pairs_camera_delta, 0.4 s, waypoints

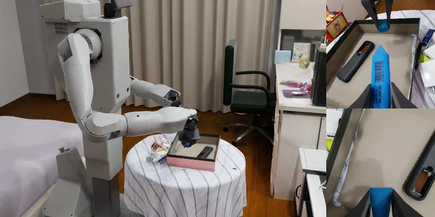R 121 184 1830, -3 67 74, 100 -4 8, 25. L 104 90 1990, 18 72 -68, -97 25 0, 23. Camera 888, 0 -94 -34

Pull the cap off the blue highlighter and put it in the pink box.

R: position x=+0 y=+51 z=+26 rotation rx=-2.3 ry=+0.1 rz=-0.2 grip=-25 | L: position x=+0 y=-2 z=-1 rotation rx=-0.8 ry=+1.0 rz=+0.0 grip=-23
